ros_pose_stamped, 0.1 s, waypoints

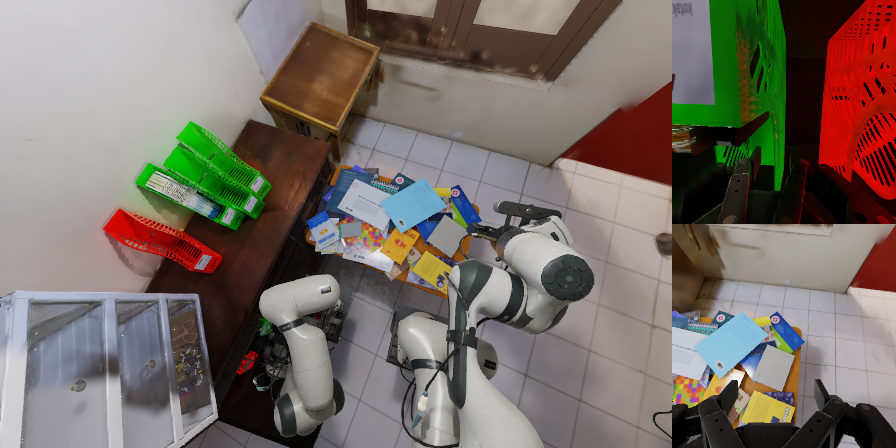R 348 -278 399, 49 -1 -87, 0 -100 2, 89. L -303 607 -127, 10 99 0, -99 10 -1, 38. Camera 67 1 1128, 24 22 -95, 29 -95 -15
right_pose: {position: {x: 0.3482, y: -0.2784, z: 0.3988}, orientation: {x: 0.968, y: 0.003, z: 0.252, w: 0.009}}
right_gripper: {position: 0.0892}
left_pose: {position: {x: -0.3035, y: 0.6070, z: -0.1265}, orientation: {x: -0.477, y: 0.524, z: 0.470, w: 0.527}}
left_gripper: {position: 0.0383}

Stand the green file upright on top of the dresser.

left_pose: {position: {x: -0.3021, y: 0.6206, z: -0.1335}, orientation: {x: -0.475, y: 0.527, z: 0.472, w: 0.523}}
left_gripper: {position: 0.0379}
